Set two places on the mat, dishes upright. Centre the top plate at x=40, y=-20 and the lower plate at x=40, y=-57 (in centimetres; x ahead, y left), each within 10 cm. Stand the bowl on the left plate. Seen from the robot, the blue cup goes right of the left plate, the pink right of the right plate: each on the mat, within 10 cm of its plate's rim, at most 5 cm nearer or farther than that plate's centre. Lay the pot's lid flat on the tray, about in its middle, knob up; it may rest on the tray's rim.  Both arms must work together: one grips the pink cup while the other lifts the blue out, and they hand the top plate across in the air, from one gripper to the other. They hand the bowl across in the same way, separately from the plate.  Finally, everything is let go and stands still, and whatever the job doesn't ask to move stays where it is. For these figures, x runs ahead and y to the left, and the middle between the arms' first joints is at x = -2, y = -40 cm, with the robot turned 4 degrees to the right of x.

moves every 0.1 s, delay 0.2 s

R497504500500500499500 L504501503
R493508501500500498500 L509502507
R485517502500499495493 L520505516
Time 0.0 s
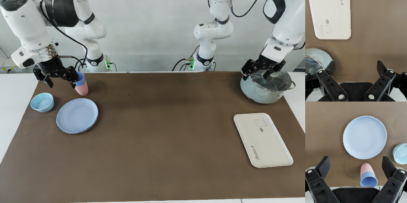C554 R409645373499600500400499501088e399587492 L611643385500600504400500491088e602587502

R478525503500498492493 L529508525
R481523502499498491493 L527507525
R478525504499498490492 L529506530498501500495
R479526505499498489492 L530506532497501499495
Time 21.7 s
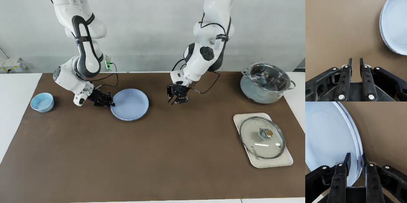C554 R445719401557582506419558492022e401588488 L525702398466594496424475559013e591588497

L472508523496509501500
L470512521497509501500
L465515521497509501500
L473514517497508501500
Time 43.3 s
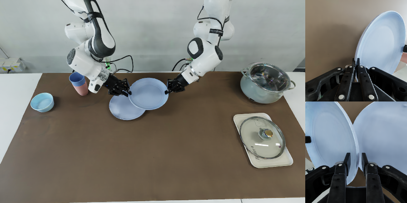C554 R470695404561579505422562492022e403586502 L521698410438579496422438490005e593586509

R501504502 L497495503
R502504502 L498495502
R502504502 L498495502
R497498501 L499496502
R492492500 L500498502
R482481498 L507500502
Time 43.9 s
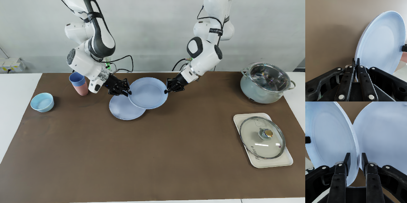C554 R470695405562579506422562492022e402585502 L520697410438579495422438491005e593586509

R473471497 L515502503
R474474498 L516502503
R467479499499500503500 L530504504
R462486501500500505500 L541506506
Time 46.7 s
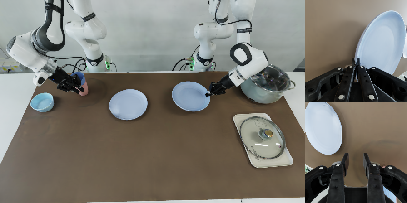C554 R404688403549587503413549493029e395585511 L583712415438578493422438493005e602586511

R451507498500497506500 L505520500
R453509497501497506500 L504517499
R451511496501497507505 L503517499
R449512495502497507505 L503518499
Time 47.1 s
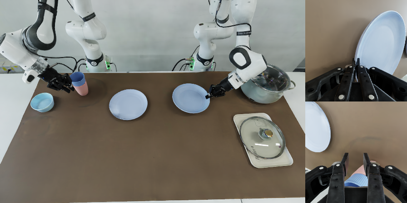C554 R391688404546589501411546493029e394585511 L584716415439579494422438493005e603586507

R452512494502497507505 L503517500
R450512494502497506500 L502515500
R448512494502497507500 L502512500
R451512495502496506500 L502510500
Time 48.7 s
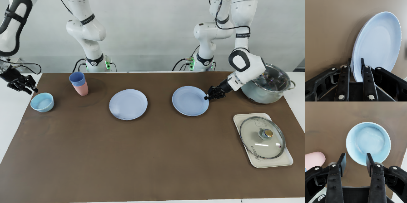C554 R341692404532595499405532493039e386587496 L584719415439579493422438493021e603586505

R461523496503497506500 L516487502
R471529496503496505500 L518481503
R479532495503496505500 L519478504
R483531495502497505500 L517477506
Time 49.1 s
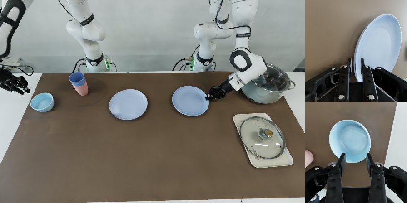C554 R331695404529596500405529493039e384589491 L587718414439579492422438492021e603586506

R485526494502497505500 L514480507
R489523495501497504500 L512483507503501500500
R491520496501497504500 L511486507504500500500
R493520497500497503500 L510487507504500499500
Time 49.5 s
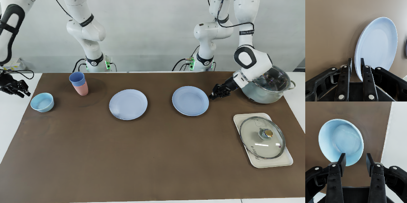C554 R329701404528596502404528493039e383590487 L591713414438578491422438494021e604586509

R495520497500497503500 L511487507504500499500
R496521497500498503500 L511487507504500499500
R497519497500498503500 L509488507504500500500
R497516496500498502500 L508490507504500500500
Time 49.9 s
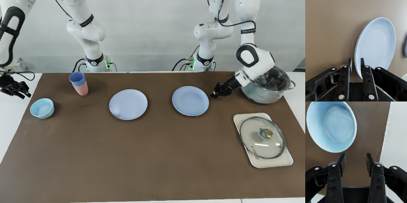C554 R328703404527596502404527492039e382590486 L592711414438578491422438495021e604586510

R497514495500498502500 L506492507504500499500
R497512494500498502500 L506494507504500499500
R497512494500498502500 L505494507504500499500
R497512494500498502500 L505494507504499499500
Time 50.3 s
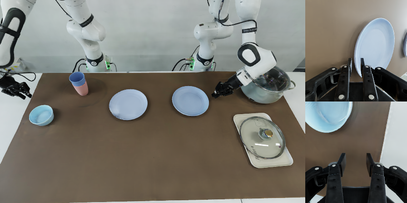C554 R328704404527596502404527493039e382590486 L593710414438578491422437495022e604586511

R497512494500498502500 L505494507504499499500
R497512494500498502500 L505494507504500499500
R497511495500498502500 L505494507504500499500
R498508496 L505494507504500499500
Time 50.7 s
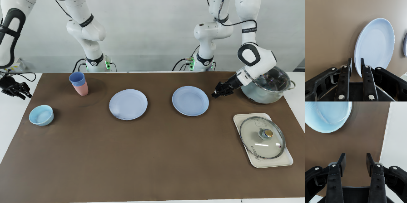C554 R328705404526596502404526492039e382591485 L593710414438578491422437495022e604586511

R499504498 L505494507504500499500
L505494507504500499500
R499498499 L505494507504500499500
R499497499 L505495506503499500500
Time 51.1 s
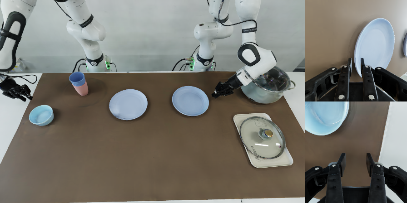C554 R327708403525597503404526491039e382591484 L593710414438578492422438494022e604586511

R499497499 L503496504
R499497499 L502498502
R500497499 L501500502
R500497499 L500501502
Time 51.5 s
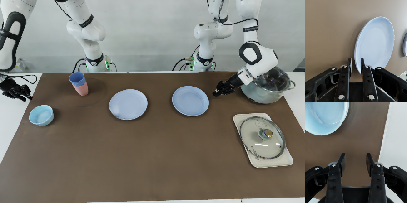C554 R327708403525597503404526491039e382591484 L594708415438578493422438492022e604586512

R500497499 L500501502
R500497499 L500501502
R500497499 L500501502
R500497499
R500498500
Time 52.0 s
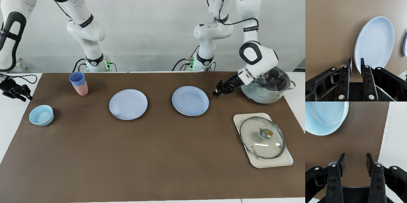C554 R327708403525597503404525491039e382591484 L594708416438578493422438492022e604586512

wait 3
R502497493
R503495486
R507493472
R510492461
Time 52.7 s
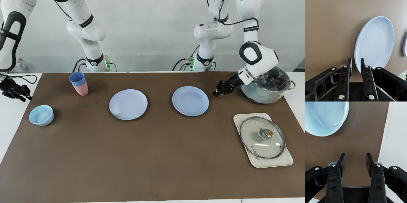C554 R327707402525597502404525490039e382591483 L594708416438578493422438492022e604586512

R510494462
R509498462503502498500
R507501466503503498500
R506502469503503498500
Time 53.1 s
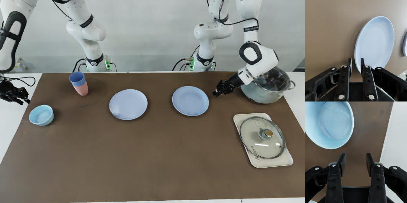C554 R330703392523597501404523487039e382592480 L594708416438578493422438492022e604586512

R505502473503503498500
R505501477502503498500
R504501484502503498500
R504505490502503498500
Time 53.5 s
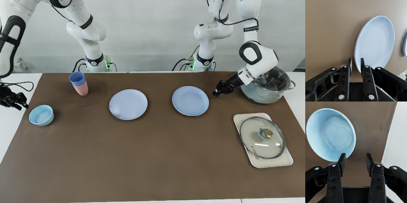C554 R332703384523597502403523487039e382595475 L594709416438578493422438492022e604586512

R504508494502503497500
R505511496502504497500
R505512496502503498500
R505513496502503498500
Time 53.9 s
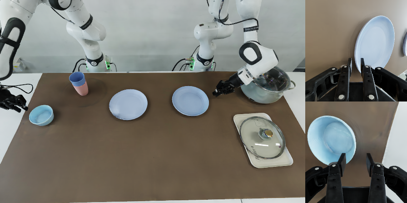C554 R332703382523597502404523487039e382596473 L594709416438578493422438492022e604586512

R505513495502503498500
R504511495501503498500
R502508495501504499500
R501506495500503499500
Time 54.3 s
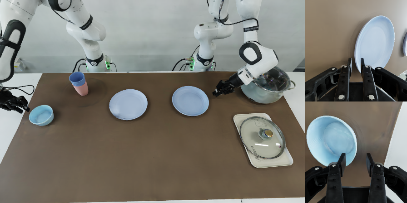C554 R333706382524597503404524487039e381596472 L594709416438578493422438492022e604586512

R501505495500503499500
R501505495500503499500
R502505495500503499500
R502505495501503499500
R502505496501503499500
R501505496501503499500
R501505496501503499500
R501505496501503499500
R501505496501503499500
R501505496501503499500
R501504496500503499500
R500503496
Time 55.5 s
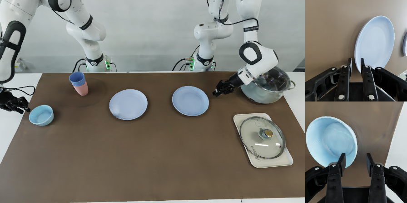C554 R334706382524597503404525488039e381597472 L594708416438578493422438492022e604586512

R500501497
hold
hold
hold
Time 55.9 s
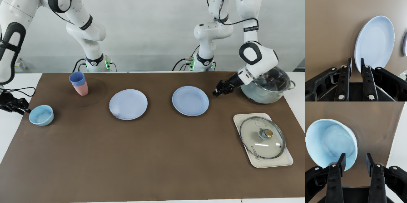C554 R334707381525597503404525490039e381597471 L594708416438578493422438492022e604586512

hold
R501505500
R502510500
R503515501
R505518502
R506520503
R506520504
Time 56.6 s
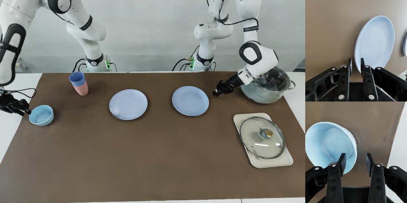C554 R334710380525597502404525490039e381598470 L594708416438578493422438492022e604586512

R506519505
R506518505
R505513505
R504508505
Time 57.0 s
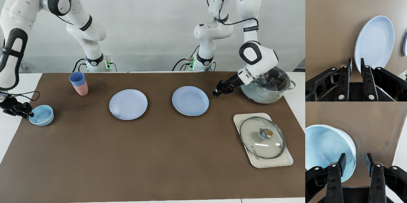C554 R335715380525597503404525491039e381599468 L594708416438578493422438492022e604586512

R503503505
R503501505
R503500505500499500461
R503500505500499500462
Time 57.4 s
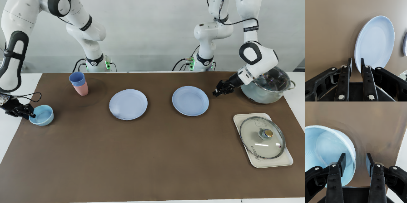C554 R336717380525597503404525492039e381600467 L594708416438578493422438492022e604586512

R503500504500499500462
R503501504500499500479
R503490504500499500495
R504479504
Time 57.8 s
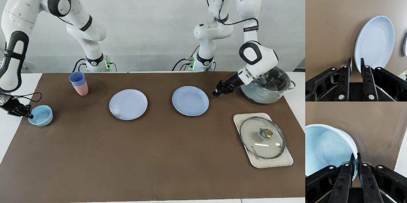C554 R336717380525597503404525491004e381599467 L594708416438578493422438492022e604586512

R514468506
R524458509
R531455512
R539463517
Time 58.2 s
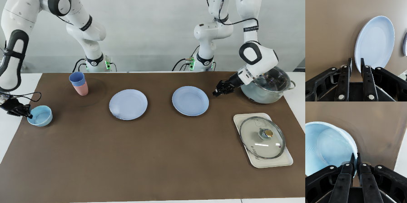C554 R338714379525597502404525491004e382598469 L594708416438578493422438492022e604586512

R545474522
R549484526
R538490525502498502496
R536492524501499502496
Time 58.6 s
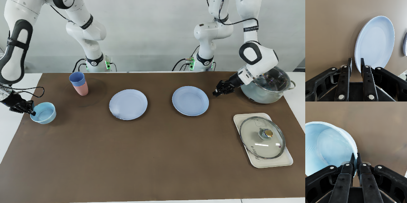C554 R350705379527596501404527491004e385594475 L594708416438578493422438492022e604586512

R536492523501499503496
R541491523501499503496
R533491520501499503496
R535490520500499503496
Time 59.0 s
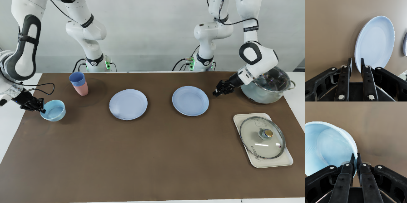C554 R362704381528596502404528492004e388591480 L594708416438578493422438492022e604586512

R536490521500499504496
R541490522500499504497
R532491521500499504496
R533491521500498503496
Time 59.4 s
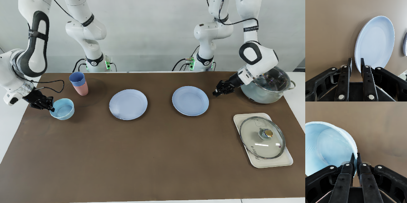C554 R374703383528596502404528492004e391589485 L594708416438578493422438492022e604586512

R534491521500499503496
R539491521500499503496
R531492519500499504497
R533491519499499504497 L497499499500500499500
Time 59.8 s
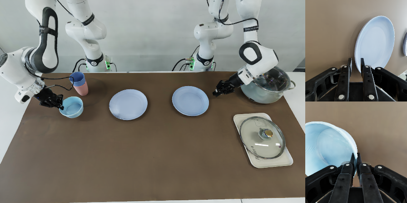C554 R385702385528596503404528492004e393588490 L594708416438578493422438492022e604586512

R534491520499499503497 L495497499
R538491520499499503497 L492496499500500498500
R530492519499499503497 L492496499
R532491518499499503497 L486493499501500497500
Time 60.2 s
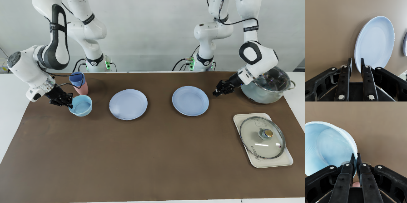C554 R397701387528596503404528491004e395587493 L594708416439579493422438493022e603586513

R534491518499499503497 L480490498502499496500
R539491519 L476487498502499495500
R531492517 L480489499502499496500
R532492517 L477487499502499495508
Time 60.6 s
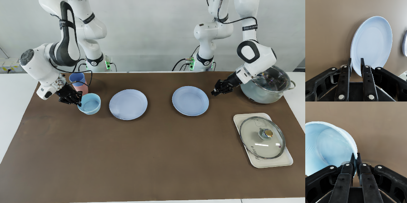C554 R409700390527596504404527491004e397586496 L590706415440580493420440493022e602586516

R533491517 L474485499502499494508
R538491517 L468482498503499492507
R531492516 L473485499502499493500
R533491516 L472483498502499493505
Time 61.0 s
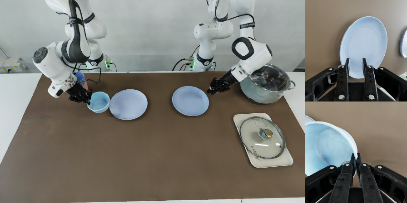C554 R420699392526597504404526490004e398586499 L582701414444582493418443493030e600586520

R535491516 L472482497502499493505
R540491517 L468481496502499493500
R532492515 L474484496502499494500
R533491516 L472482494502499494500
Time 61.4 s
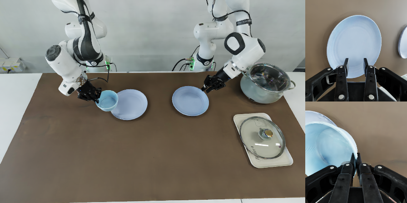C554 R432698394525597504404525490004e400586500 L574696414449586494414449493034e598586525

R534491515 L471480493502499494500
R539490516 L466478491502499493500
R531491514 L472482492502499494500
R533490514 L470481492502499494509
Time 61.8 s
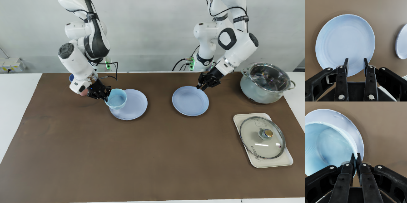C554 R443697396525597504404525490004e401586501 L566691414454589494412454492034e597587528

R535490513 L469481493503499494509
R541489512 L465478492503499494508
R533489510 L471482494503500495500
R534489509 L469482495503500495500
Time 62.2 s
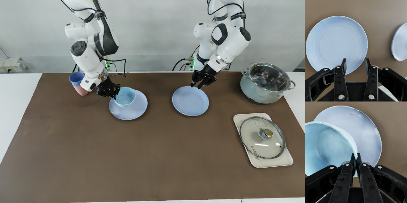C554 R454696399525597504404525490004e403586501 L558686412459591493409459492043e595587530

R536490508 L468481496504500494500
R542490508 L464479496505500493500
R534492505 L470483496505500495500
R536494504 L468483495505500495508
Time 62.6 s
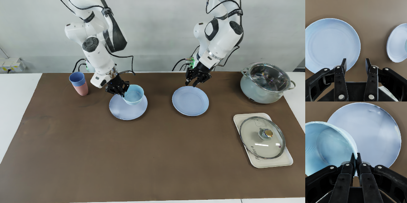C554 R465694402525597503404525490004e404586502 L549680411465593493407464492043e594587530

R538497503 L467485494505500495508
R544497502 L462484493506499494508
R536499501 L467489493506500495500
R535499500 L469500492506500496500
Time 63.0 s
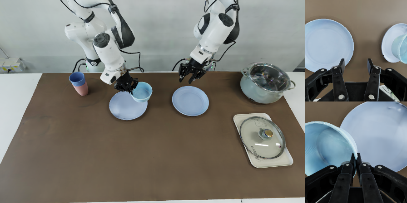C554 R477692405526597503404526491004e406586501 L541674411470595492405469492051e593587529

R532500499 L473511492506500497500
R530499498 L476517493506500498500
R527500498 L477517492506499498500
R522500497 L479515491504499498500
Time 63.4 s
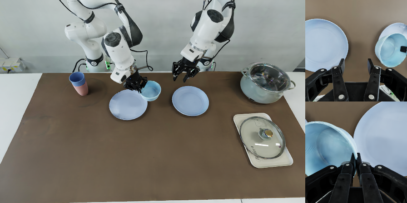C554 R488691406527596504404527491004e408587498 L535674411474596494404473492052e592587526

R517500496498500503497 L482513491504499499500
R513500495498500503497 L485512491503499500500
R511500495498499503497 L488511492503499500500
R510500495498499503497 L489511492503499500500
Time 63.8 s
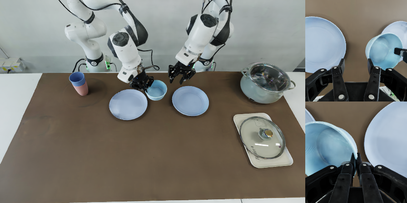C554 R494691407527596504404528492004e410587495 L531678411475597495404474492052e591586523

R509500495498499503497 L490512493503499500500
R509501496498499503497 L490512494503499500500
R508501496498499503497 L490512494503499500500
R505501495498499503497 L491511495503499499500
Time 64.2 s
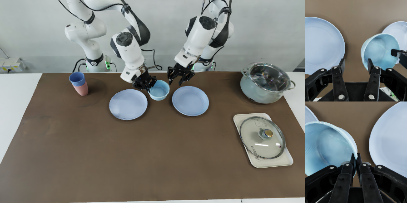C554 R498691407527596504404527492004e411588494 L530679410474597495404474492052e591586521

R502500495498499503497 L492509495
R500500494498499503497 L492507496
R499500495498499503497 L492506495
R498500495498499503497 L492506495
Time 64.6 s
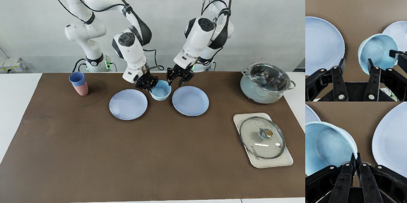C554 R499691407527596504404528492004e412588493 L530681410475597495404475492052e591586520

R498500496498499503497 L493506495
R498500496497499503497 L493506495
R498500496497499503497 L493506495
R498500496498499503497 L493506495
R498500496498499503497 L493506495
R498500496498499503497 L492505495
R498500496498499503497 L493502495
R498500496498499503497 L495500496
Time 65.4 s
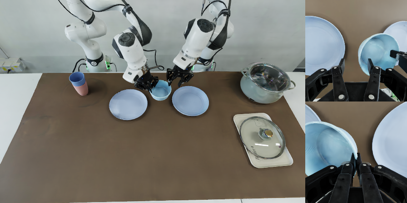C554 R499691407527596504404528492004e412588493 L529682410476597496404476490052e591586519

R498500496498499503497 L497499497
R499500497498499502497 L499498499
L499497499
L499497500
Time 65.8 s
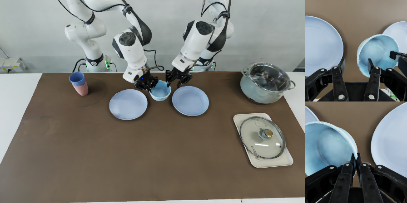C554 R499691406526597503404526491004e412588493 L528683409475597497404475490052e591586516

L499497500
L500498500
L500498500
L500498500
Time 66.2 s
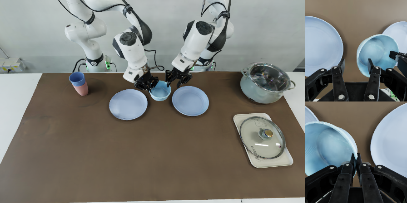C554 R499691406525597503404525490004e412588493 L528683409475597497404475490052e591586516

L500498500
L500498500
L500498500
L500498500
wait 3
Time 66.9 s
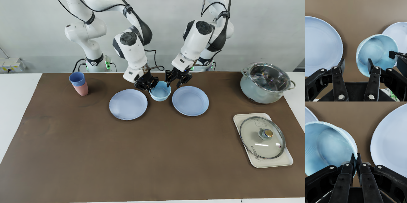C554 R499691406525597502404525490003e412588493 L528682408475597497404475490052e591586516

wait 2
L499505501
L498509501502500500500
L496514500
L495518500503500500500
L496515499
L496514497502500501500
